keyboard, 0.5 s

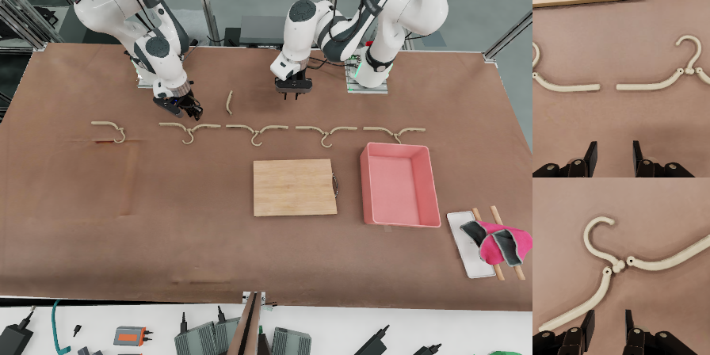R -313 872 576, 1 100 -2, -84 3 54, 35. L 103 781 610, 0 100 0, -100 0 5, 41. Camera 932, 0 95 32, 100 0 0

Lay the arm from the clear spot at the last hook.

R> d56 w45 q9
